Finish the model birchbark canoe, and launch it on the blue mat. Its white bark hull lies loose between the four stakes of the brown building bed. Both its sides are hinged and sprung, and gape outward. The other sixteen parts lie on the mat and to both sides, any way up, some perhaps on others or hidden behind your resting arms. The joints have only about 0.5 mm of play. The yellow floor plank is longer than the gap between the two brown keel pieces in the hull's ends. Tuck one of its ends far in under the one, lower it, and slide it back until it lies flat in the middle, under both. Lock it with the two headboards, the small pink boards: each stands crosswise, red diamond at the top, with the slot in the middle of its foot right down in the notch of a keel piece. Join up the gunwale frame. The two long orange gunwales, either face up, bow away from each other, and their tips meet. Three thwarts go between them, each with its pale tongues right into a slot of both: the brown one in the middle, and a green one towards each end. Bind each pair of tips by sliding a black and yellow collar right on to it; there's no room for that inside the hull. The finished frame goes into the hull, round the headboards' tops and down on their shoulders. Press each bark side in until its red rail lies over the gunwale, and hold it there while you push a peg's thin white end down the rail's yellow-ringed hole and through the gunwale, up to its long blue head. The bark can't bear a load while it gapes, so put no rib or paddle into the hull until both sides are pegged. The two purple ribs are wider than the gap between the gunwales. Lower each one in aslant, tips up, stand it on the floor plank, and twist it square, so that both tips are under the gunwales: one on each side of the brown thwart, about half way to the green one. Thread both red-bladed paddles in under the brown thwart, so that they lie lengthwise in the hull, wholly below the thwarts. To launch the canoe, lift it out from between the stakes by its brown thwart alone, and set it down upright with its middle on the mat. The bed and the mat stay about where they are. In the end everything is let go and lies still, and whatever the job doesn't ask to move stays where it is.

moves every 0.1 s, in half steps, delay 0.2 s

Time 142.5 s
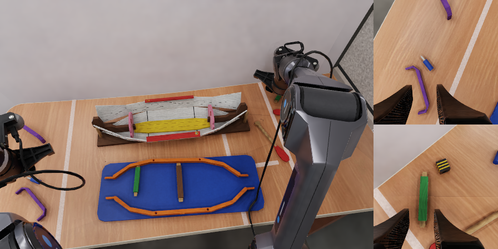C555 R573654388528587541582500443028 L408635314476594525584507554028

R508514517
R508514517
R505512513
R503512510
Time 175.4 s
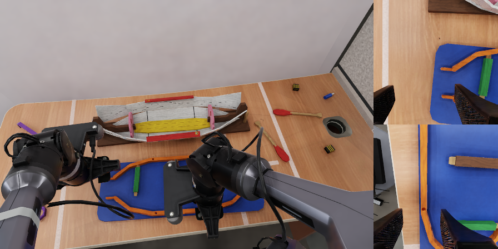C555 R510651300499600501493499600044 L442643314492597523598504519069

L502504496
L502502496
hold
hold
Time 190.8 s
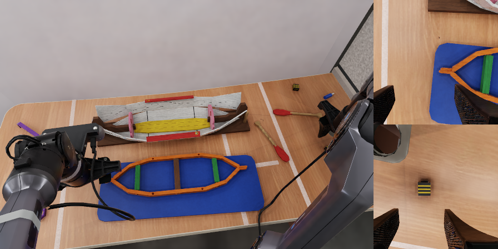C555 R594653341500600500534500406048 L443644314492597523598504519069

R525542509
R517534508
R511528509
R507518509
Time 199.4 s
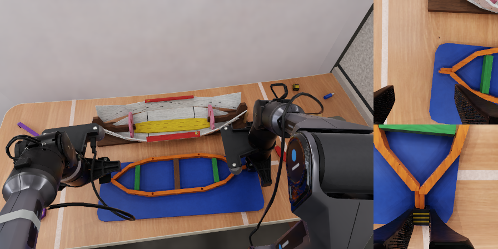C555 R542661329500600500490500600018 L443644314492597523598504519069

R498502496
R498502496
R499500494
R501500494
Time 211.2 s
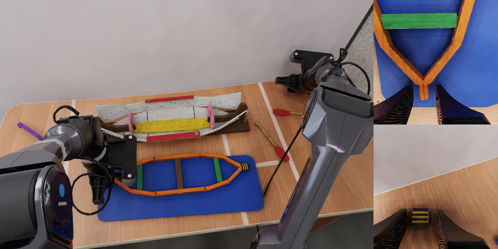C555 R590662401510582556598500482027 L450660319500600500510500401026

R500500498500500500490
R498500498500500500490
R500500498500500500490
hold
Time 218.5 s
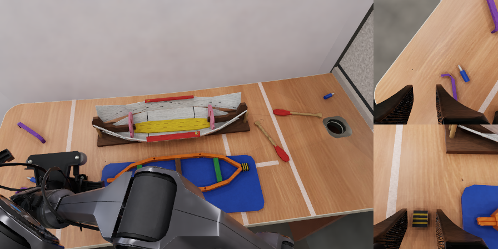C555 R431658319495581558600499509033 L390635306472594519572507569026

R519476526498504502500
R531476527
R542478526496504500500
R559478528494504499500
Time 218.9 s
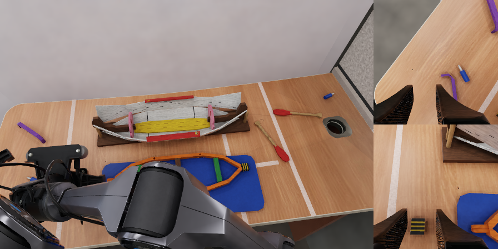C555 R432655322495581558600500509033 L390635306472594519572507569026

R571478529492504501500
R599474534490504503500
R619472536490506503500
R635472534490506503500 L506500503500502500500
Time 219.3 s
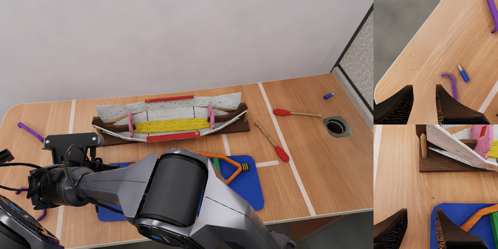C555 R443652327499583556600498506033 L390635306472594519572507569026

R644474531490508503500 L514502503498506498500
R646478527490506503500 L526508505496510496500
R646478523490506503500 L536512506492516495500
R645478521490506503500 L550514507491522493528
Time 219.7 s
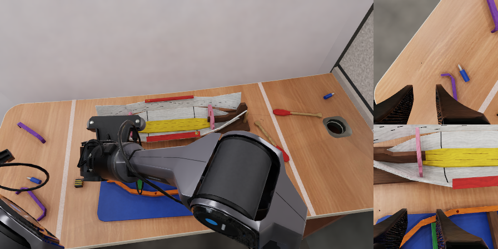C555 R467647333503585552600497500033 L391635306473594519573507568026

R645478519490506503500 L558516506489524491528
R647480515492506503500 L566518507487528491515
R647482513492506503500 L570520507487530491500
R648482509492506501500 L574520505485532488500
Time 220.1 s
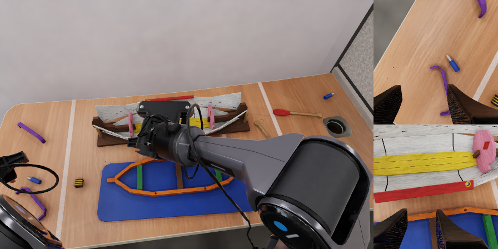C555 R489644337506588547600496495033 L396637307477596518579508560052

R646482509492506501500 L576522506485532488500
R646480505492504501500 L576522506483532488500
R646480503494504501500 L576524504483532488500
R647480499494504501500 L576524504483532488500
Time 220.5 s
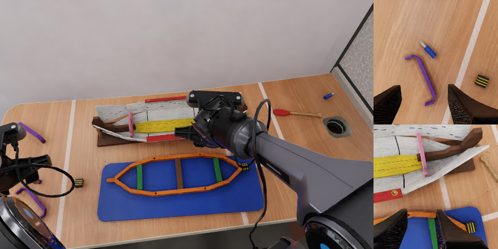C555 R519640339510591540599494488033 L408642309487598514590506543054

R647482495494506501500 L574526501485532488500
R648482483494506501500 L570526501485530488500
R647478477496504500500 L566528501485528488500
R603480472 L558528500485524490500
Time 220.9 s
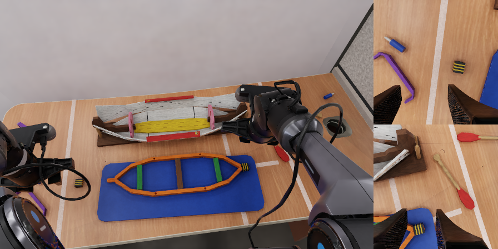C555 R545638338511594534598494483033 L419645311493599509596504526054

R561484472502500500500 L552528499487522491500
R524488484 L541524496489516493500
R507490493 L531522495491512493500
R500494498 L520516496494506495500
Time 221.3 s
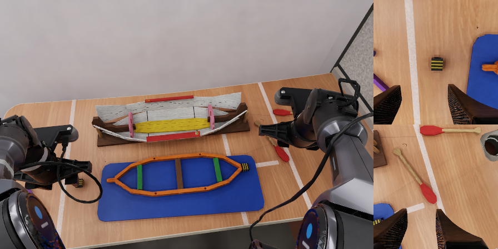C555 R562636333512594531598493482033 L427649313498600504599502513054

R498494502 L513510495496504498500
R498496502 L511506495
R498496502 L508504497
R498496502 L506502497
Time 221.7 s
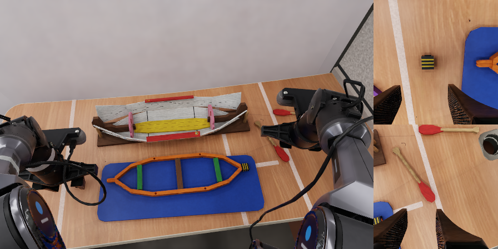C555 R563636333512594531598493482033 L430651312500600501600500509054

L506502497
L504502496
L504502498
hold
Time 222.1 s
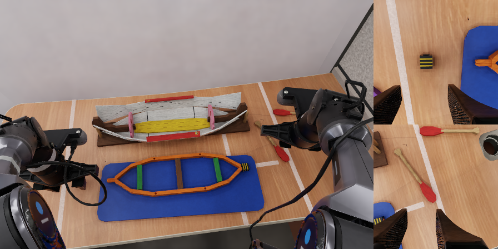C555 R562635333511594532598494482033 L430651312500600501600500509054

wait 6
L500500500500498500500
hold
L500500500500496498500
hold
hold
L498500502500494500500
hold
hold
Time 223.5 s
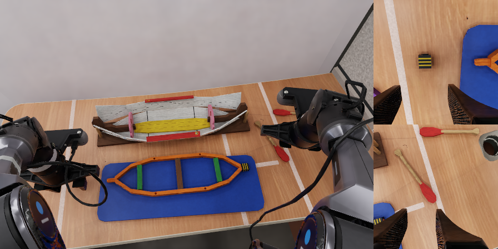C555 R562635333512594532598494482033 L431651312500600500600500509054

L498498504500496500500
L498498504
L498498504
L497496506502496500500
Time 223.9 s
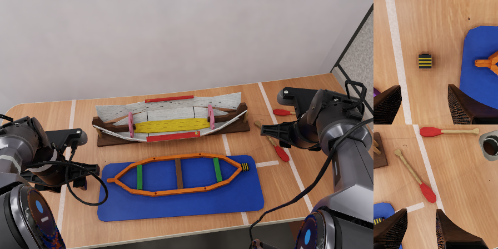C555 R562635333512594532598494482033 L431652312500600500599500511054

L500496504
L500498502
hold
hold
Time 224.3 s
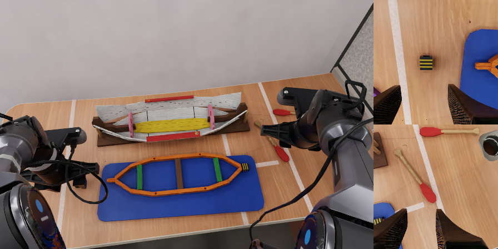C555 R562635333512594532598494482033 L431651312500600501599500513054

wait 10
L500500500500502500500
hold
hold
L498500500500504500500
hold
hold
L500500500500504500500
hold
hold
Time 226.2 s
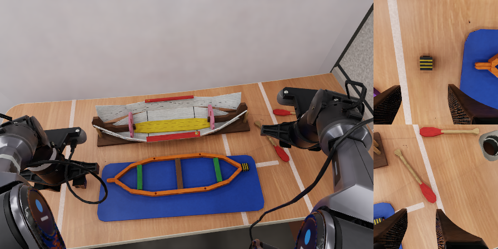C555 R562635333512594532598494482033 L430651312500600501599500512054

L500500498500504500500
hold
hold
hold
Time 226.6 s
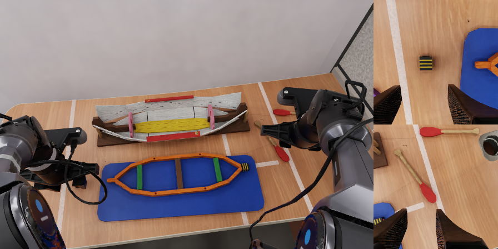C555 R562635333512594532598494482033 L430651312500600501599500510054

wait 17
L500500500498498500500
hold
hold
hold
hold
hold
hold
hold
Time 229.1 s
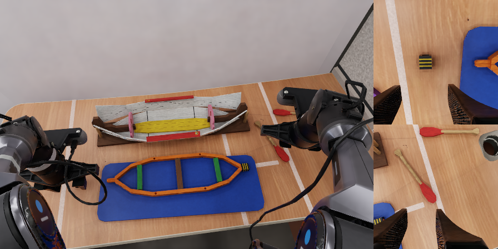C555 R562635333512594532598494482033 L431651312501600500599499510054

hold
hold
hold
hold
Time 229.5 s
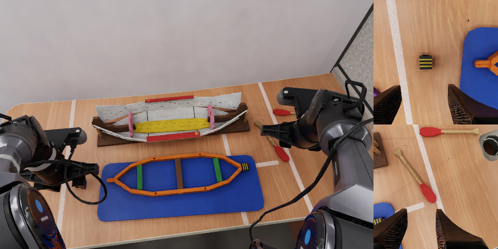C555 R562635333512594532598494482033 L431651312501600500599499510054

hold
L499506510502500502480
L498510518502500502480
L498514524502500502491
L498514524
L496516524
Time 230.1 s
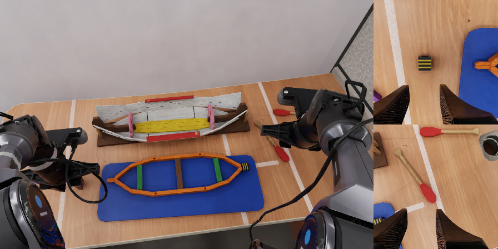C555 R562635333512594532598494482033 L431652313501600499599499511035

L496516522
L496516518
L496516516
L497516514
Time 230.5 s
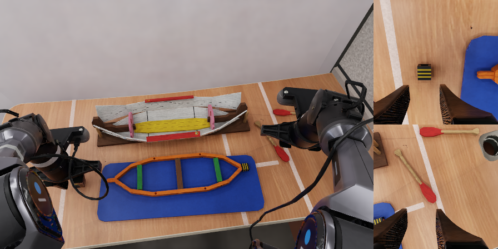C555 R562635333512594532598494482033 L431655315501600499599499512035

L499516512
L499516510
L499516508
L501516506
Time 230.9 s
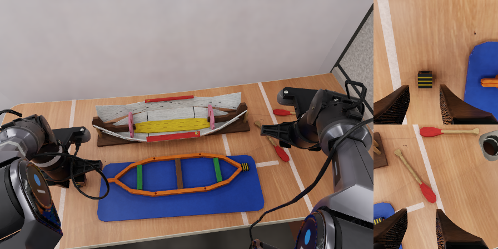C555 R562635333512594532598494482033 L430657317501600499599499512035

L502514504
L502514500
L502514500
L502512498
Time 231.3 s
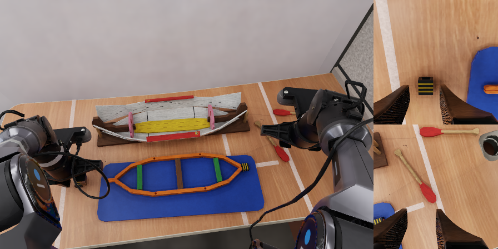C555 R562635333512594532598494482033 L430659318501600500599499512035

L502512498
L504510498
L502510498
L502508498
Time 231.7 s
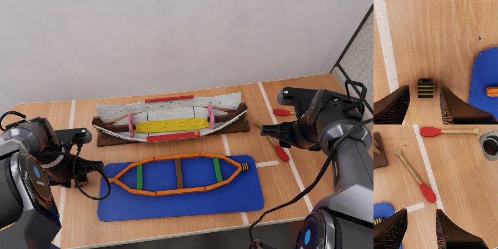C555 R562635333512594532598494482033 L430660318501600500599499512035

L502506498
L502506498
L502506498
L502504500
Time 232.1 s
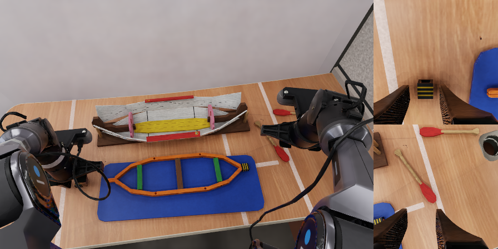C555 R562635333512594532598494482033 L430661318501600500599499512035

hold
hold
hold
L500500500500500500473
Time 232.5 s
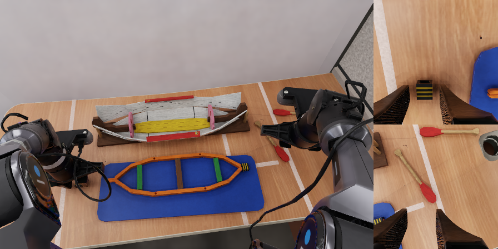C555 R562635333512594532598494482033 L430661318500600500599500511035

L500500500500500500473
L500500500500500500486
L500500500500500500491
L500500500500500500491
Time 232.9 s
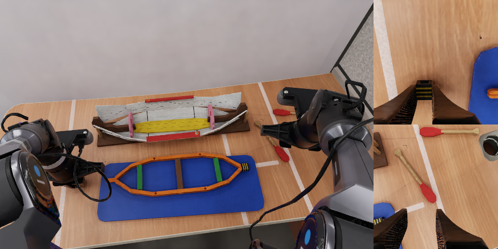C555 R562635333512594532598494482033 L430661318500600500599500511017

L500500500500500500491
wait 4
L500488500
L502476500
L504474498500504500490
L502472502500508500490
L504474504502518500490
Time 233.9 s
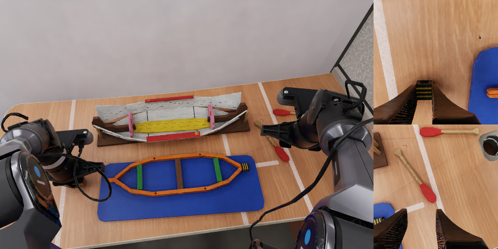C555 R562635333512594532598494482033 L430661318500600500599500511017

L508474505502528500490
L512476503502538500490
L514478503502544502490
L514480503502550502490
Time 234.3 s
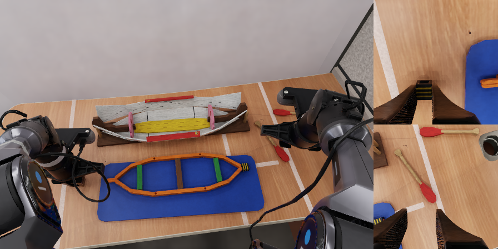C555 R562635333512594532598494482033 L431658318500600500600500500017

L516480504502552502490
L516482502500556500490
L518482500500558500490
L518484500500560502490
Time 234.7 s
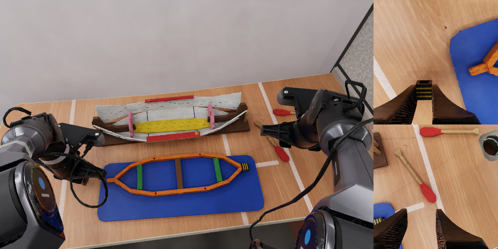C555 R562635333512594532598494482033 L434657318500600501596500473017

L518484502502560502490
L518486500502562502490
L518488498500562500490
L519490496498562500490
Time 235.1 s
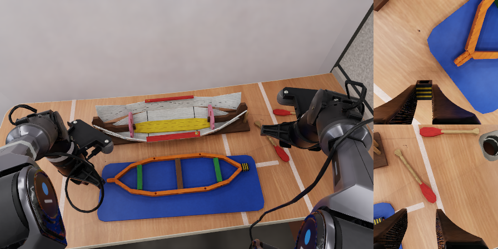C555 R562635333512594532598494482033 L436655319500600501582500443017

L519492496498560500490
L520492496500558500490
L520492496500558500490
L519494496500556502490
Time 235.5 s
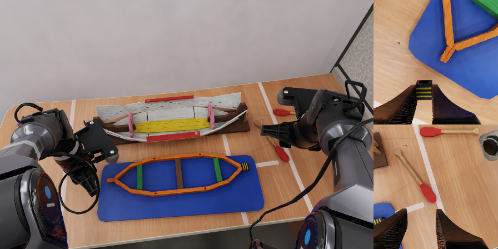C555 R562635333512594532598494482033 L439655319501600501558501419017

L518496498500552500490
L516498500500548500490
L514498499500544500490
L512502499500534500490
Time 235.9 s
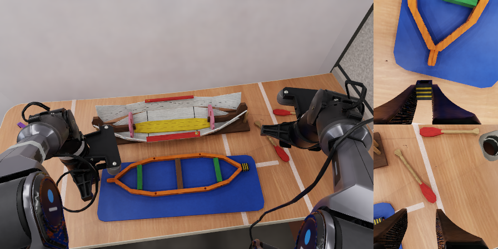C555 R562635333512594532598494482033 L442655319501600500531500405017

L508504499500524500490
L506514501502514500490
L504522500502508500490
L502518500
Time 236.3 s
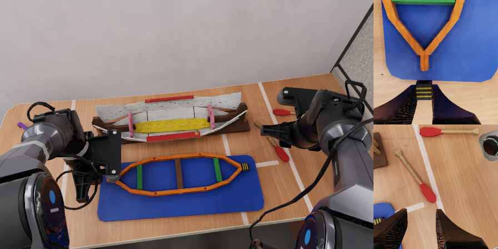C555 R562635333512594532598494482033 L443655319501600500513500401017

L500510500
hold
hold
hold
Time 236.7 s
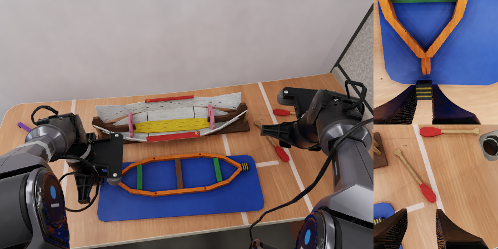C555 R562635333512594532598494482033 L443658319501600502510501401017

hold
L502506496
L504512496
L504512496
L506508499
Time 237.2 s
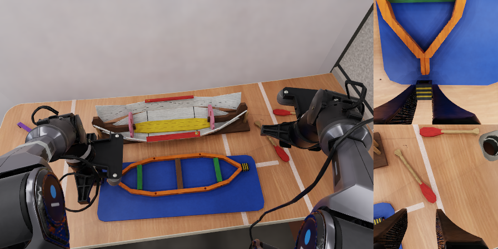C555 R562635333512594532598494482033 L444658319501600501510501400017

L508504501
L506502501
L504502500
hold
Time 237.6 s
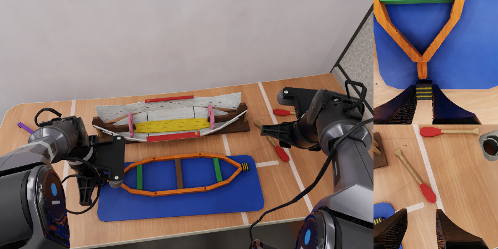C555 R562635333512594532598494482033 L444660319501600501509501400017

hold
hold
L500500502498498500490
hold
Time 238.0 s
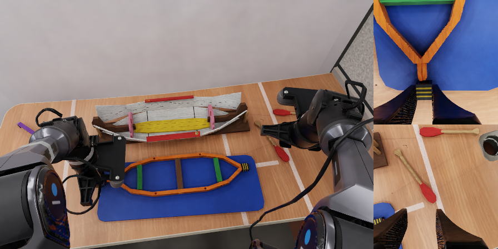C555 R562635333512594532598494482033 L445660319501600501509501400017

hold
hold
hold
hold
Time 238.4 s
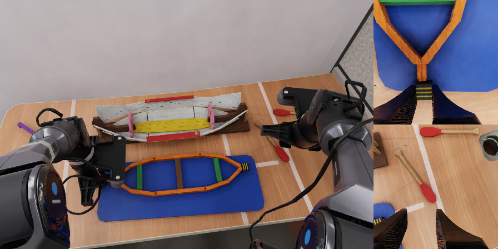C555 R562635333512594532598494482033 L445660319501600501510500401017

hold
hold
hold
hold
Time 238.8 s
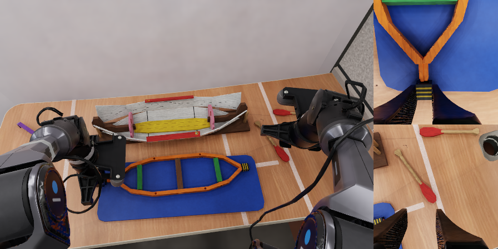C555 R562635333512594532598494482033 L445660319501600500510500401017

L502502500
hold
L508502503
L512502503
L514502501
L510502501
L504502500
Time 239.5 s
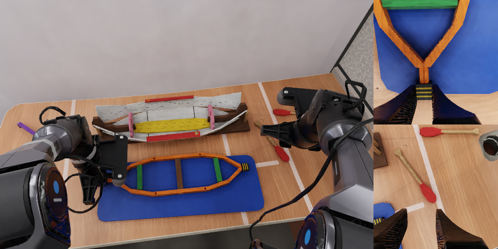C555 R562635333512594532598494482033 L446660319501600500510500400017

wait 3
L506502499502500500490
L512502499
L516502500
L518502500
